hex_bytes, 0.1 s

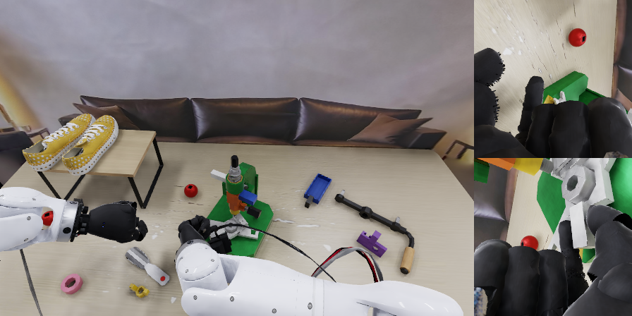R -59 621 358, 59 67 45, 61 0 -79, 15, tips -38 -135 193, -17 -149 188, -42 -128 96, -29 -131 86, -8 -124 83. L -279 576 358, -9 93 36, 97 0 25, 35, tips -20 130 202, -12 169 188, -28 134 93, -16 135 89, 2 128 78. Camera 686, -1 69 73, 100 1 0

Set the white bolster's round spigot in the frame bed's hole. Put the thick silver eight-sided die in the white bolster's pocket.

80D7F0813800800800FFF800800800800800800800800800800800800800800800800800800800800800A6A800800800800800800800800800800800800800800800
